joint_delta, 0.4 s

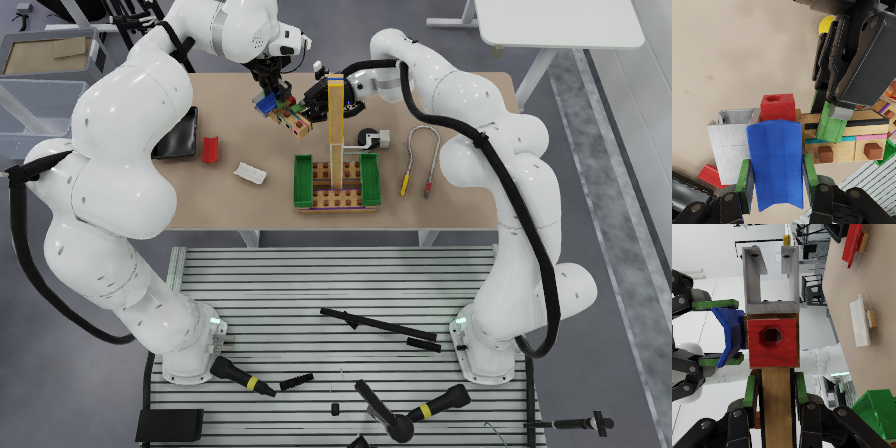R joints 19 45 6 -80 83 88 -33, 525 114 182, -50 87 0, -1 -1 -100, 32. L joints -43 6 20 -100 -2 106 23, 542 170 225, -1 0 -100, -71 -71 0, 44. Camera -192 -1 1043, 41 1 -91, 0 -100 -1

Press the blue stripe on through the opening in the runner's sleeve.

R500499501503503497501469 L500501500507502492499460
